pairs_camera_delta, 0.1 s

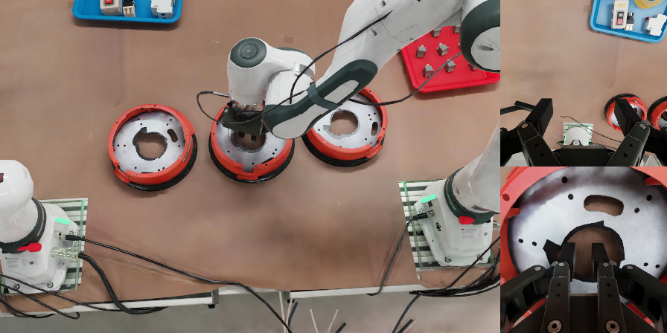R -4 -89 1142, 0 34 94, 96 27 -10, 20. L -554 -496 862, 1 42 91, 99 -12 5, 83. Camera 1085, 0 -34 -94

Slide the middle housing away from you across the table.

R: position x=-4 y=+4 z=+13 rotation rx=+0.2 ry=+0.3 rz=-0.1 grip=-9
